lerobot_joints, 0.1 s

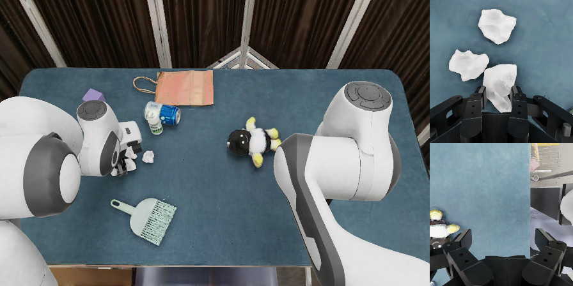R joints -1 -40 -1 -154 -1 111 45, 322 -261 304, -4 0 -100, -100 2 4, 85. L joints 4 20 -2 -142 3 162 20, 472 261 19, 0 0 -100, -91 -41 0, 31. Camera 12 -42 1079, 46 1 -89, 4 -100 1
{"right_j1.pos": -0.9, "right_j2.pos": -40.0, "right_j3.pos": -1.1, "right_j4.pos": -153.8, "right_j5.pos": -0.9, "right_j6.pos": 111.5, "right_j7.pos": 44.8, "right_grip.pos": 100, "left_j1.pos": 3.5, "left_j2.pos": 20.5, "left_j3.pos": -2.2, "left_j4.pos": -141.8, "left_j5.pos": 2.8, "left_j6.pos": 162.5, "left_j7.pos": 20.2, "left_grip.pos": 37}

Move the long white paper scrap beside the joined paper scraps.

{"right_j1.pos": -0.9, "right_j2.pos": -40.0, "right_j3.pos": -1.1, "right_j4.pos": -153.8, "right_j5.pos": -0.9, "right_j6.pos": 111.5, "right_j7.pos": 44.8, "right_grip.pos": 100, "left_j1.pos": 3.7, "left_j2.pos": 19.0, "left_j3.pos": -2.3, "left_j4.pos": -142.2, "left_j5.pos": 2.5, "left_j6.pos": 161.0, "left_j7.pos": 20.4, "left_grip.pos": 0}
